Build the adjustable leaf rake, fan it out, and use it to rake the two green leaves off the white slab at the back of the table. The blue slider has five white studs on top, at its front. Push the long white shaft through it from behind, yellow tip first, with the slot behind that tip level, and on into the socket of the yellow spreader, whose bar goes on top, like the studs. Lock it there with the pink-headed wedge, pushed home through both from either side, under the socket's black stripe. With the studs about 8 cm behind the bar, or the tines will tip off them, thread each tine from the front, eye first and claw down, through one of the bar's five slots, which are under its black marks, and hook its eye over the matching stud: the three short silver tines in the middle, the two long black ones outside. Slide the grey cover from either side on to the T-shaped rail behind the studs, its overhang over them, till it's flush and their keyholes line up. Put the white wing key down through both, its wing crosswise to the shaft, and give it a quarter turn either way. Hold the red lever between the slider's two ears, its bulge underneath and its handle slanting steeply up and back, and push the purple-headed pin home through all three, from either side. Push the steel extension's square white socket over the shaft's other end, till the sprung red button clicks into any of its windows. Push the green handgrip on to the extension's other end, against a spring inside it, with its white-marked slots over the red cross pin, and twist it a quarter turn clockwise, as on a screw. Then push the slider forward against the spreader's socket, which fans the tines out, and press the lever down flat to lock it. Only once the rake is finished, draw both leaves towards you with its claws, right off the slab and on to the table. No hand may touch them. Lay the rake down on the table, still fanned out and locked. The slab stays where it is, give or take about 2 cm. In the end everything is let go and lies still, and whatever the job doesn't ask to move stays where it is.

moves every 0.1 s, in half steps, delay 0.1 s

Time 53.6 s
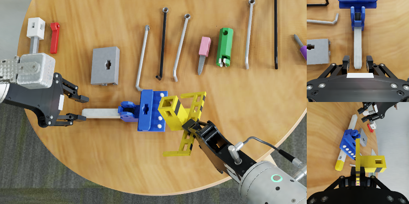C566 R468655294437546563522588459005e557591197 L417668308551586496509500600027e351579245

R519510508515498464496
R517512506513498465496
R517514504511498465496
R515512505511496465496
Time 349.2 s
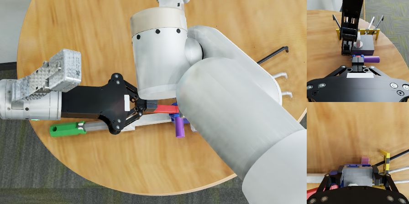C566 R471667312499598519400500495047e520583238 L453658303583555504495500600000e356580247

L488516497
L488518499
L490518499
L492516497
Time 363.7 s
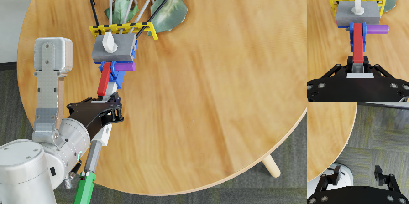C566 R527648306499598519400500495057e554562221 L432662308506578563400500510014e355597236

L498504462
L500504476
L498504480
L498504480
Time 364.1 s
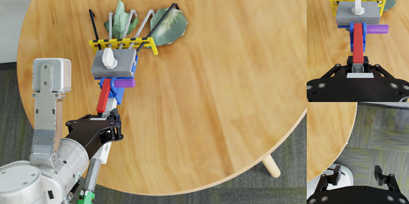C566 R527648306499598519400500495057e554562221 L432662303506578563400500510014e353598234

L498506478
L498504480
L496504480
L498504480
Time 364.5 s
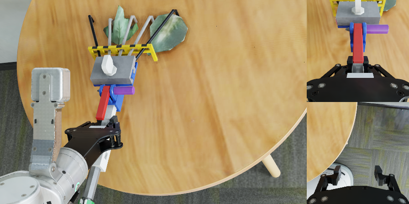C566 R527648306499598519400500495057e554562221 L432663300506578563400500510014e353599233

L498506482
L499504490
L497504494
L498504496
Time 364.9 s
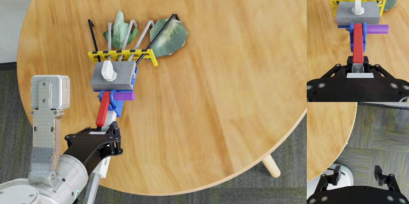C566 R527648306499598519400500495057e554562221 L432663298506578562400500510014e352599232

L498504496
L498504496
L498504496
L498504496
L498502496
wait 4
L501466506
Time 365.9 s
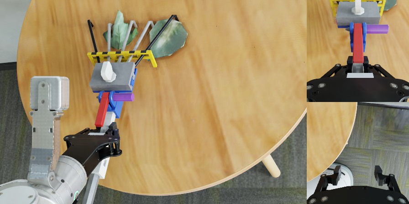C566 R527648306499598519400500495057e554562221 L432663298506578562400500510014e351598232

L501432512
L506424521502512498490
L508440521502524496490
L504462518500532496490
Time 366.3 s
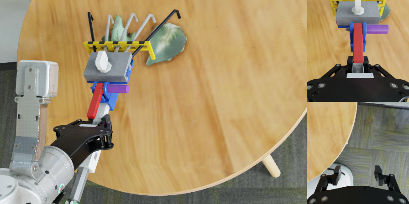C566 R527648306499598519400500495057e554562221 L433653299512579560402501519014e348594234

L504470518500536496490
L502480516502536496490
L502486516504536496490
L503498514502536496490
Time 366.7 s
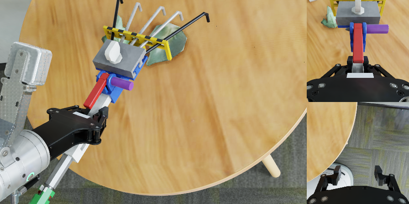C566 R527648306499598519400500495057e554562221 L434649301531578554411504545014e341587233

L502506518504536496490
L500512518505536493490
L500516516503536494490
L500518516505534493490
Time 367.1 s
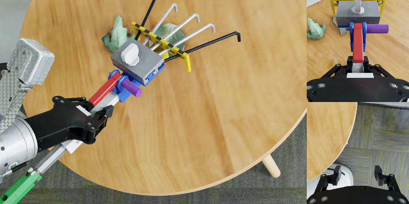C566 R527648306499598519400500495057e554562221 L436652302548576544427507568014e337582233

L502516518507534493490
L502520518507534493490
L502520518507534491490
L504524518509534489490
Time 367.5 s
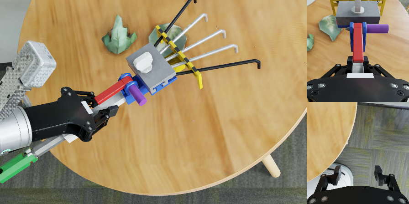C566 R527648306499598519400500495057e554562221 L437656304563570533448506585014e338580235

L504532518509534489490
L504544516509534489490
L506550516511534489490
L503552514509528489490
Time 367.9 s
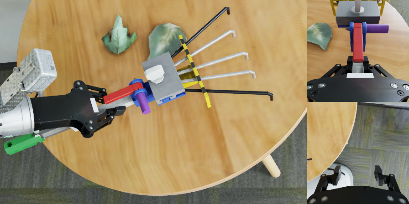C566 R527648306499598519400500495057e554562221 L438664306576562519473503596014e344583238

L501544512507522491490
L501536512505518493490
L503522510504512496490
L503518508e526522499
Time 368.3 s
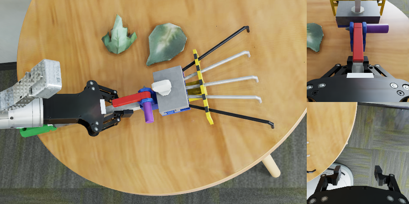C566 R527648306499598519400500495057e554562221 L439671308581558511487500599014e353588241

L502514504e518520496
L504512504502500496490
L504504504
L504506504
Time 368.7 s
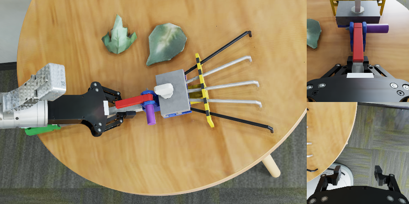C566 R527648306499598519400500495057e554562221 L438675308581558511487499599014e357591241

L506508503
L506510501
L504508500
L502506498
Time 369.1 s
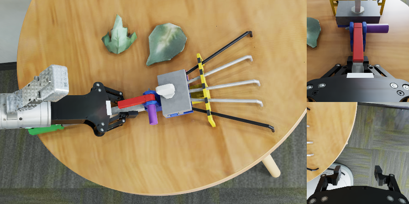C566 R527648306499598519400500495057e554562221 L439676309581557511488498599014e359593241

L500504498
L500504498
L500504498
L500504498
L500504498
L500504498
L500504498
L500502498498500500516
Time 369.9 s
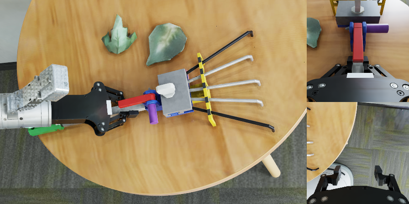C566 R527648306499598519400500495057e554562221 L439676309581557511487499599014e359593241

L498502496498500500516
L498502498500500500514
hold
L483482496
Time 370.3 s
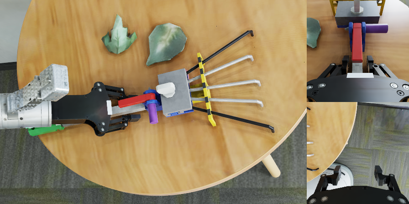C566 R527648306499598519400500495057e554562221 L439676309582557511487499599028e357592241

L471464495
L456444502
L454436505
L445446514
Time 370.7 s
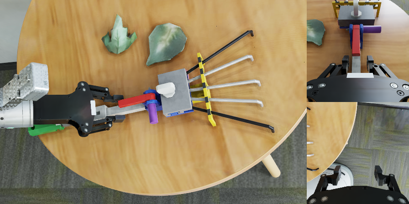C566 R527648306499598519400500495057e554562221 L431667308581557511487499599029e350588239

L440458522
L448470523
L444472528
L444472524
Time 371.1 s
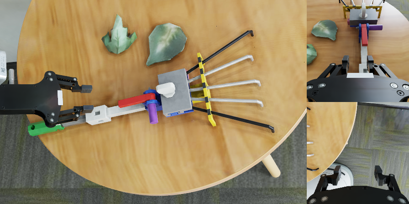C566 R527648306499598519400500495057e554562221 L421661311582557510488500599029e345584239

L444474528
L468482517
L475484515
L475484513
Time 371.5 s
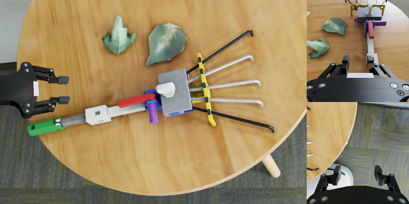C566 R527648306499598519400500495057e554562221 L413658314581557510488500599029e344582239

L471484515
L477486512
L481488510
L485488510
